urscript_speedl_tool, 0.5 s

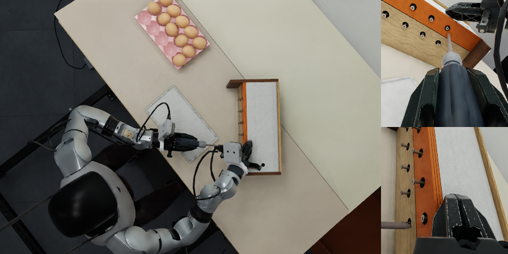R 182 1091 -10, 47 49 74, 81 -57 -13, 0. L 10 1125 -9, 100 1 -9, -7 -54 -84, 26. Camera 1221, 0 100 4, 100 0 0

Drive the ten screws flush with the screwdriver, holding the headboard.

speedl(in_tool([0.001, -0.001, 0.000, 0.00, 0.01, -0.01]), a=5) # right
rq_move(255) # right
speedl(in_tool([-0.001, 0.002, 0.000, 0.04, 0.00, -0.80]), a=5) # left
rq_move(255) # left
